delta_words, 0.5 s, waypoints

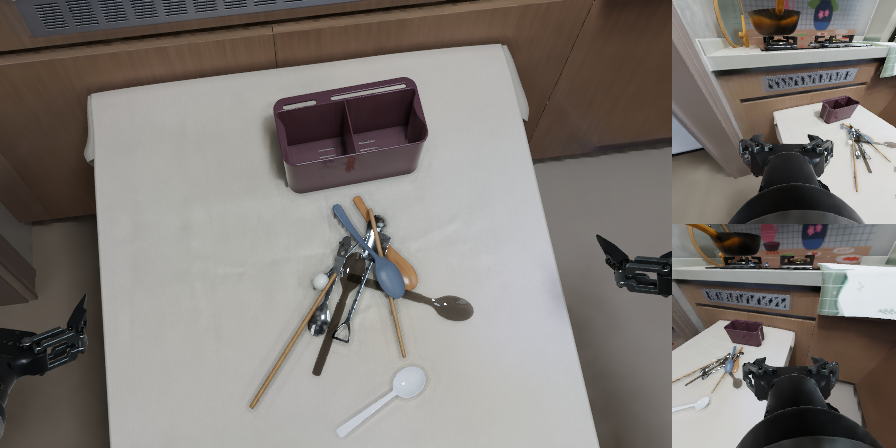R 338 956 361, -33 59 74, 91 1 41, 103. L -322 945 276, 9 57 81, 99 3 -13, 103. Camera 1154, 0 94 35, 100 0 0

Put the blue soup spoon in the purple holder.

R left 108 down 34 away 19 tipnear 13 ccw 3 tipright 7 close 70
